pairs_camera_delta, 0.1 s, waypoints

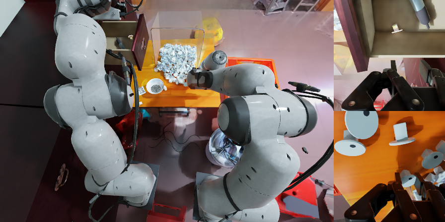R 220 -252 979, -4 -5 100, -99 -12 -5, 30. L -253 -511 770, 10 -10 99, -99 -7 10, 47. Camera 845, -7 -38 -92

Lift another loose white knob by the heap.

R: position x=+0 y=+0 z=-2 rotation rx=-0.1 ry=-0.2 rz=-0.1 grip=-30 | L: position x=+2 y=+4 z=-2 rotation rx=-0.5 ry=+0.1 rz=-0.1 grip=-1
